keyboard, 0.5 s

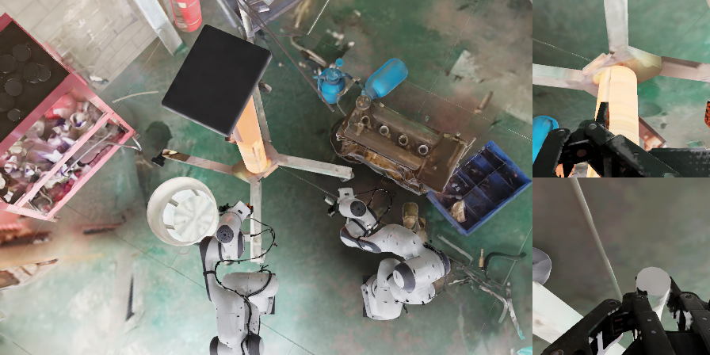R 90 2415 391, -27 94 20, -68 -4 -73, 22. L -346 2163 357, 0 88 48, -100 -1 1, 87. Camera 2567, -10 97 22, 99 10 0

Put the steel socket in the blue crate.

R> d80 r70 s28 i1 e5 x22
